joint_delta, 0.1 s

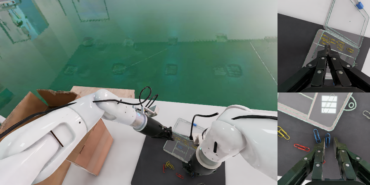R joints 94 -81 -90 61 -108 -77 137, 386 -90 20, 0 1 -100, 12 -99 -1, 17. L joints -84 76 62 -27 84 57 -96, 510 12 36, 19 -54 -82, 18 -80 57, 0. Camera 225 20 713, 60 25 -76, 26 -96 -12

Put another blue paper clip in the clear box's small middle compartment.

R495493496491494505496491 L500501505500505501495500
